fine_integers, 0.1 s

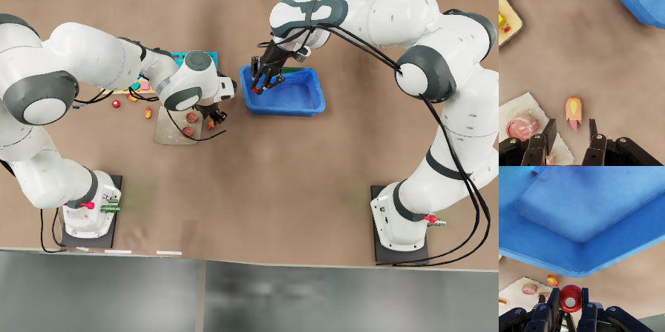R 365 -30 130, -47 42 -77, -66 -75 0, 29. L 279 132 56, -1 0 -100, -52 -86 0, 40. Camera -255 -27 1190, 30 1 -95, 4 -100 0
36512,-2982,13047,-25730,9776,9170,2915,27927,13249,5641,30260,-8425,-136,4048

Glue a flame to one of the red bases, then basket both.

36516,-2967,13049,-25721,9788,9177,6,27910,13370,4811,30240,-8453,-111,3380
